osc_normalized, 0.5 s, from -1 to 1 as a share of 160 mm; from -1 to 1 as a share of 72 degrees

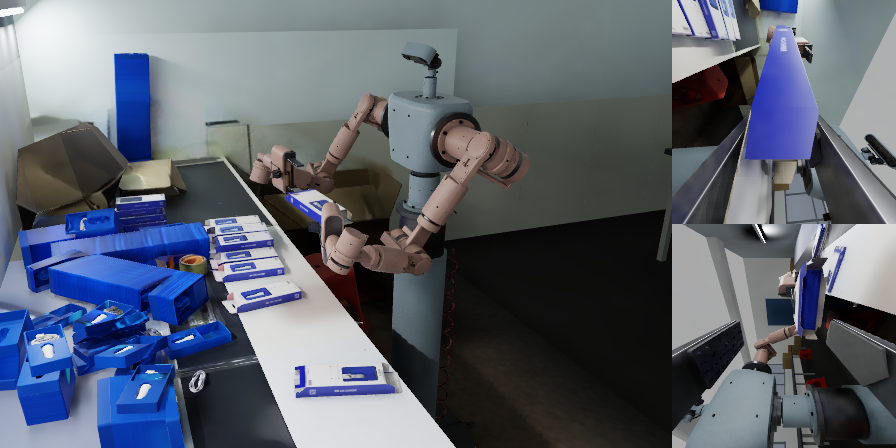R 400 -104 329, -11 99 1, 1 1 -100, 81. L 389 137 283, -24 -97 6, -1 6 100, 29. Camera 944 1739 874, -32 -88 -34, -94 34 0

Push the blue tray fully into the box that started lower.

[0.000, 0.000, 0.000, 0.000, 0.000, 0.000, -0.99, -0.063, -0.059, 0.003, 0.036, 0.009, -0.053, 0.38]
